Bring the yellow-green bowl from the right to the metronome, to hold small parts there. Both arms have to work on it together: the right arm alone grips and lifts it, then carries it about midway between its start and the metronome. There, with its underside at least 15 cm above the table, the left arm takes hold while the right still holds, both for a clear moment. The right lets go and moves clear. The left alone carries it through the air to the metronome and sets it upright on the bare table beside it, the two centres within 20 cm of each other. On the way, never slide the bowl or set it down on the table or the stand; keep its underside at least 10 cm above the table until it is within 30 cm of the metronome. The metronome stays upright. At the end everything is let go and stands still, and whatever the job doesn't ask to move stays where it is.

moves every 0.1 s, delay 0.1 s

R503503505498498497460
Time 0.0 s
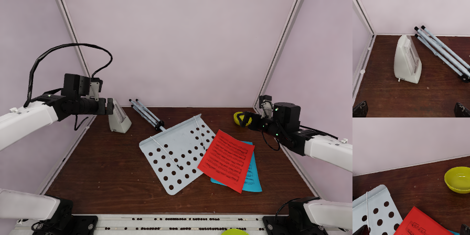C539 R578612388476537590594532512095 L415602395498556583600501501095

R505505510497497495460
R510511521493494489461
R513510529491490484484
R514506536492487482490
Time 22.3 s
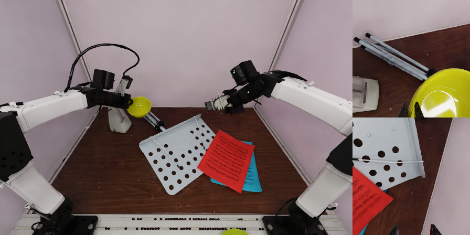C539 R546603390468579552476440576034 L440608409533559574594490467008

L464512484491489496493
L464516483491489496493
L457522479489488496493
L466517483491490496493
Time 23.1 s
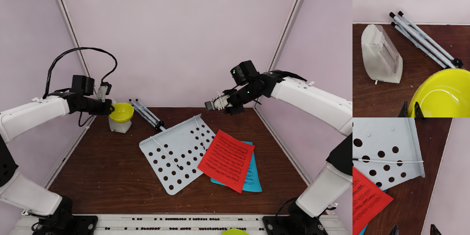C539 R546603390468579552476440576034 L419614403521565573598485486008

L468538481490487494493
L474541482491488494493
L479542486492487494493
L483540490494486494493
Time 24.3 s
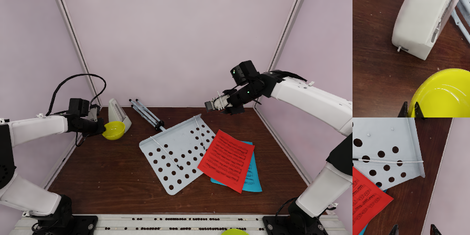C539 R546603390468579552476440576034 L406638394510575566596475512008

L493520498497494499493
L494520498497495499493
L494521498497495500493
L494520498497496500493
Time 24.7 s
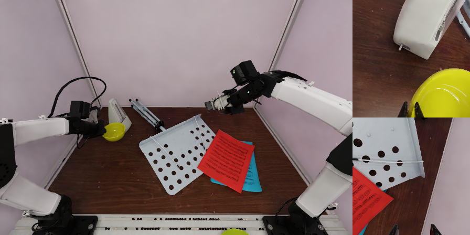C539 R546603390468579552476440576034 L406641394510574566596475514008

L494517498497496500493
L494514499497496500493
L494513498497496500493
L494513497496496500493
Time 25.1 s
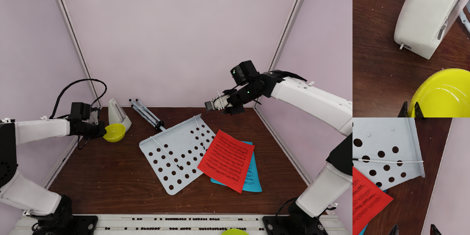C539 R546603390468579552476440576034 L406642394509574566596475514008

L495513497496496500493
L495513497496496500493
L495512497496497500493
L496508497498498500493
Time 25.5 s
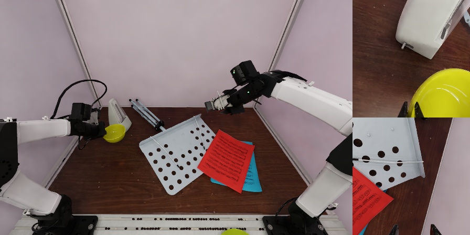C539 R546603390468579552476440576034 L405644394508575565596475516008

L497504498
L498501499
hold
L500497502
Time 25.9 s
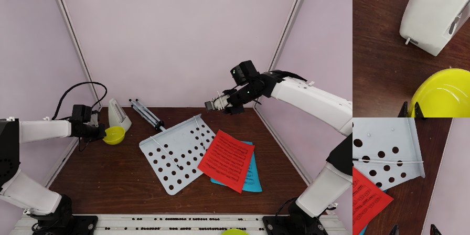C539 R546603390468579552476440576034 L405646393507577564595476518008

L500497501
L500498501
L500498501
L500498501
hold
hold
hold
L501498501
L501498501
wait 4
L500506500
L500514500
L500521500
L500528498
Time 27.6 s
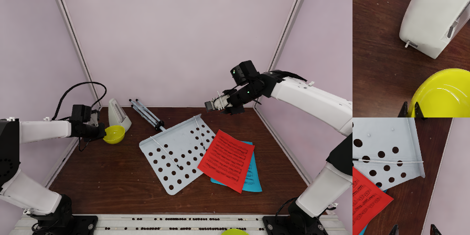C539 R546603390468579552476440576034 L404646394507575566595475518008

L500528498
L500521499
L500516499
L500515499
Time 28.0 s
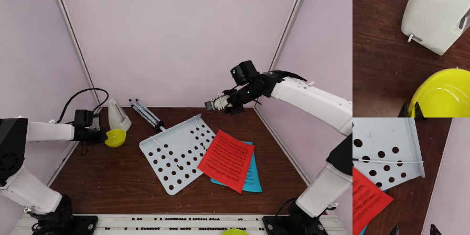C539 R546603390468579552476440576034 L404652394507576565595476518008

L500517497
L500519496
L500519496
L500518496
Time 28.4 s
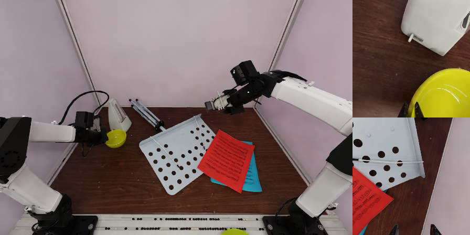C539 R546603390468579552476440576034 L404654394507575566595475518008

L500515497
L500512496
L500510496
L500510496
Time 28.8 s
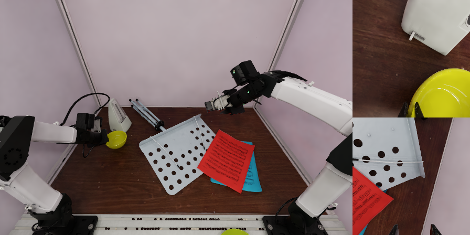C539 R546603390468579552476440576034 L404656394507575566595475518008

L500510495497500500493
L500511495497500500493
L500510495497500500493
L500507496
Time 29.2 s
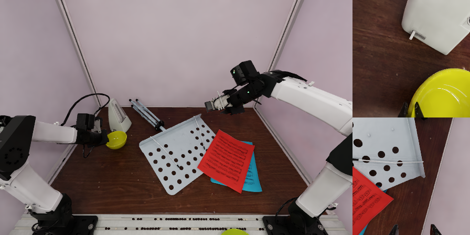C539 R546603390468579552476440576034 L404657394507575565595475518008

L500503498
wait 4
L500501500
L500502500
L500502500500500500527
